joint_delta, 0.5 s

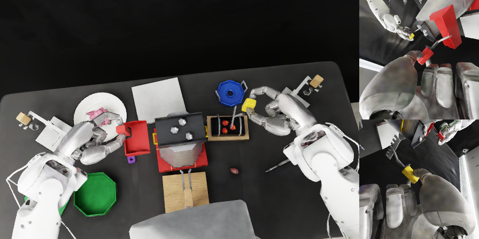R joints 3 -42 91 119 -83 11 -21, 456 -201 279, 39 80 -45, -88 48 9, 15, tips -38 -83 195, -37 -105 194, -19 -77 100, 0 -79 94, 19 -84 81. L joints 14 -43 80 109 -84 24 -2, 443 127 271, 7 -92 -38, 100 9 -4, 15, tips -40 86 193, -39 109 194, -17 76 101, 2 78 95, 21 81 85. Camera 181 25 1073, 32 -5 -95, -16 -99 0

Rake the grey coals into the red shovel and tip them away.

R699572387508479680487485i500500500 L500500500500500500500485
